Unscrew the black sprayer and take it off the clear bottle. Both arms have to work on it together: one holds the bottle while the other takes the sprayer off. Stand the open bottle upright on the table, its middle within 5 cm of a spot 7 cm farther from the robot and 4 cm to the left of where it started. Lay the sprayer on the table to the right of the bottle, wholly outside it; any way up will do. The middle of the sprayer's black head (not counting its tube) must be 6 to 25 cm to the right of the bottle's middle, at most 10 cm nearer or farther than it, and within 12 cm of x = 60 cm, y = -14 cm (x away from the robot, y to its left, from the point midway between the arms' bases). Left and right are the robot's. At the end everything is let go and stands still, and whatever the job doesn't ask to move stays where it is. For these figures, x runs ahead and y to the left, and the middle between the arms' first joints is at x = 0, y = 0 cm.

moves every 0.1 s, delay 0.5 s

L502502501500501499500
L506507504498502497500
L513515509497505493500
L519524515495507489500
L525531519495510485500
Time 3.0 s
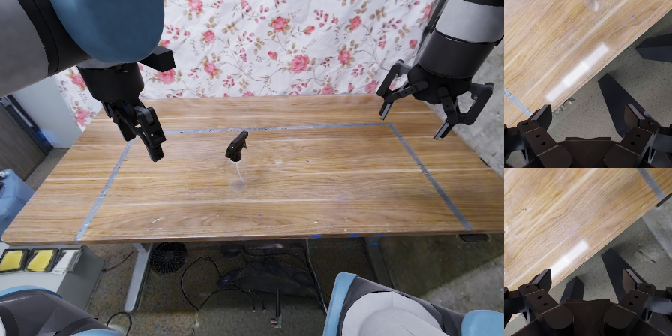C545 R571570336500600505578503437085 L448575330499600497576499435085

L527536523495512481500
L528540525497514478500
L527543528499514475500
L526545529502514473500
L522544529505514471500
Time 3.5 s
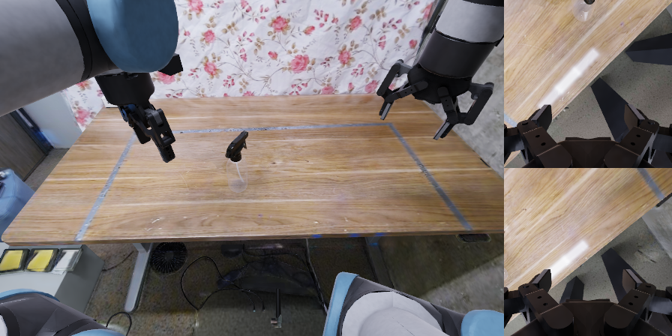C545 R571570336500600505578503437085 L455582335512599493570487429085

L517542527508513471500
L511539526511512471500
L506536523513510471500
L500532520516508472500
L496528516517506474500
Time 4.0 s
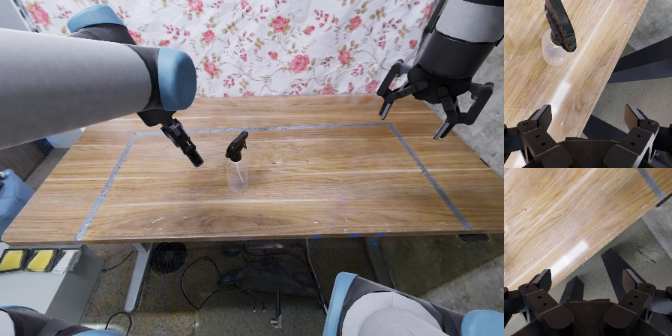C545 R571570336500600505578503437085 L466599348543589487545466417085

L493523512518504476500
L491519508518502479500
L489515504517500482500
L489512502514499486500
L491508500510500490500
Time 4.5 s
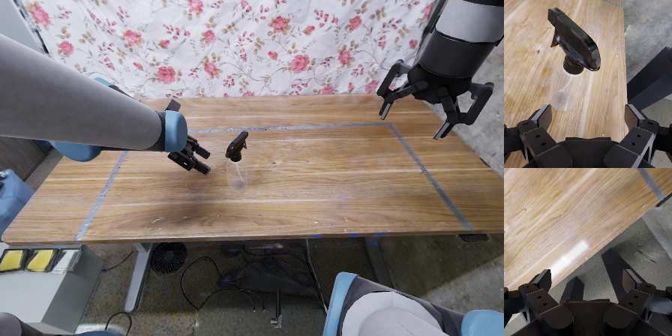C545 R571570336500600505578503437085 L470616360580560495513475404085

L495505499506500494500
L497503498502500497500
L499503498
L499502498
L500502499
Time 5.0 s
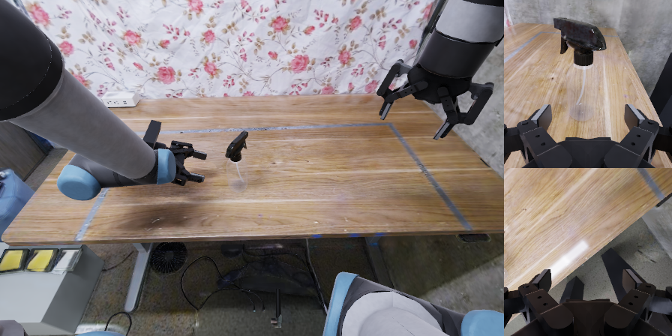C545 R571570336500600505578503437085 L466621363592538506507497400085

L500502499
hold
hold
hold
hold
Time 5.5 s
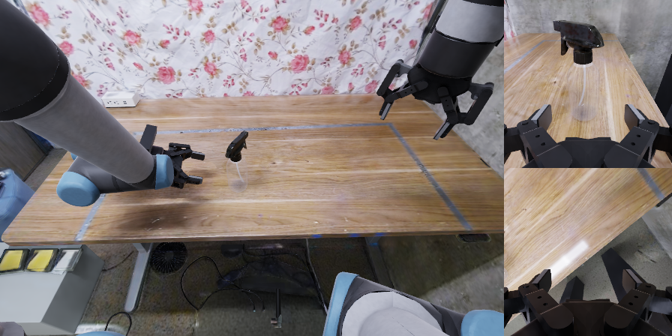C545 R571570336500600505578503437085 L465622363594534507507500400085

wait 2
L502501500
L506503502
L512506505500500501500
L519509508
L525511509
L529513508500500501500
L532512506
L533511504
L532510502
L529509500
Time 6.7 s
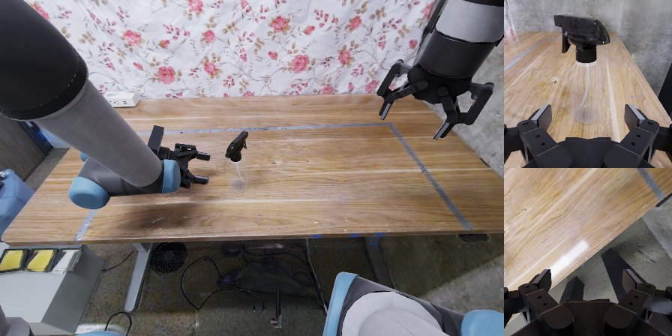C545 R571570336500600505578503437085 L471625366593535507508500400085

L526507499500500499500
L520505498
L513504499
L506502500
L502501500
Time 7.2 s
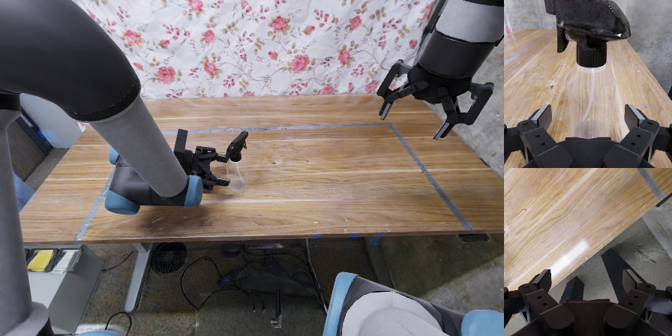C545 R571570336500600505578503437085 L485630367593536507508500400085

hold
hold
hold
hold
L501500501500500500460
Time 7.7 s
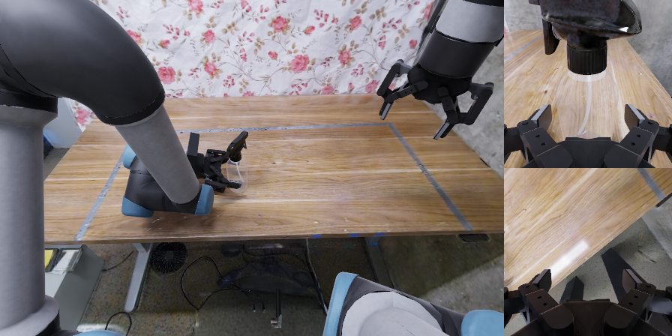C545 R571570336500600505578503437085 L490632367594535507508500400085

L501500501500500500460
L501500500500500500460
L500500500500500500460
L500500500500500500460
L500500500500500500460
L500500500500500500460
hold
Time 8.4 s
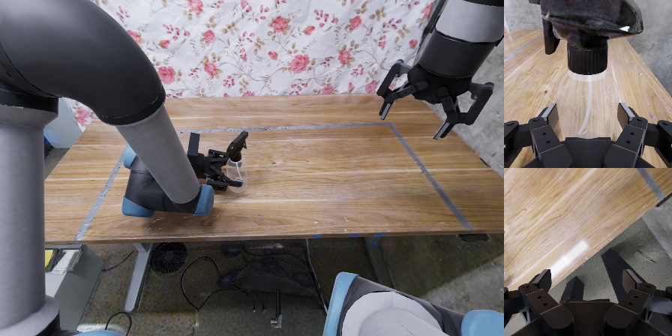C545 R571570336500600505578503437085 L490632367594535507508500400063

R497500504
R489502514500499500500
R475504529499498500500
R458508544499497501500
R440513553498496501500
R422520556499496500500
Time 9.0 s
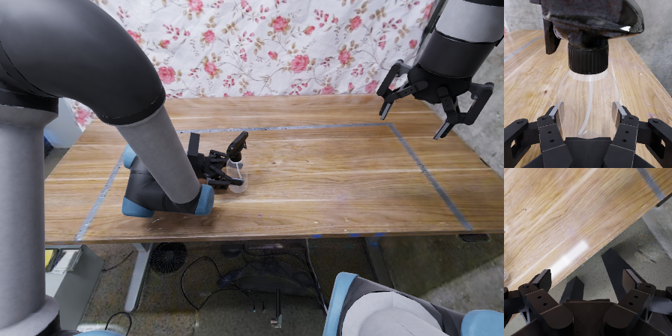C545 R571570336500600505578503437085 L490632367594535507508500400056

R405528552498496500500
R392535544499496500500
R385541531498495500500
R387542518499495499500
R398541506499496499500
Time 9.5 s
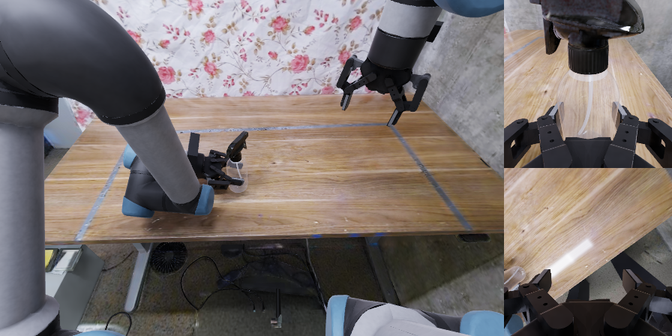C545 R550575355499600503581503441085 L490632367594535507508500400056

R419534499
R448522496
R477509498
R494502500
hold
